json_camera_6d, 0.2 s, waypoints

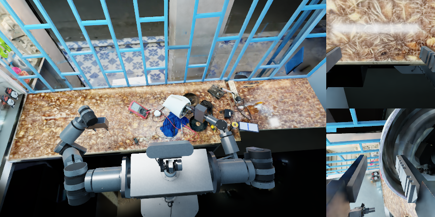R 185 -15 1342, -77 -46 45, 12 58 80, 28. L -431 149 1242, 2 48 88, 100 -7 1, 78. Camera 1332, -2 -47 -88
{"right": {"position": [0.185, -0.015, 1.342], "rotation": [0.632, -0.668, 0.393, 0.118, 0.584, 0.803], "gripper": 0.028}, "left": {"position": [-0.431, 0.149, 1.242], "rotation": [-0.070, -0.874, 0.482, 0.997, -0.072, 0.014], "gripper": 0.078}}

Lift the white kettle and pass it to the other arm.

{"right": {"position": [0.177, -0.021, 1.348], "rotation": [0.634, -0.668, 0.390, 0.124, 0.585, 0.801], "gripper": 0.027}, "left": {"position": [-0.430, 0.147, 1.241], "rotation": [-0.070, -0.874, 0.481, 0.997, -0.072, 0.013], "gripper": 0.078}}
